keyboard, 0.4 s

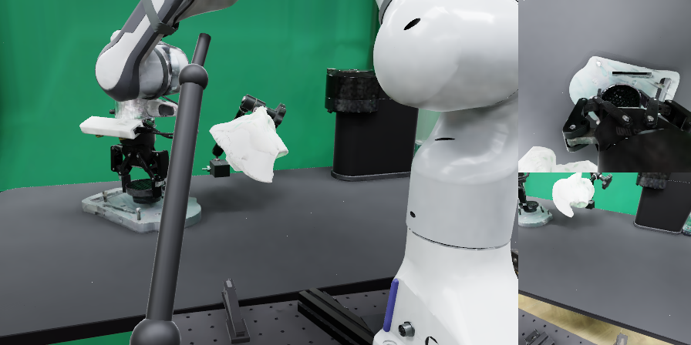R -252 327 973, 2 100 -1, -88 3 48, 78. Camera 380, 0 27 96, 100 -2 0

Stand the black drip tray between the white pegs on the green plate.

> d1 f6 s1 x40
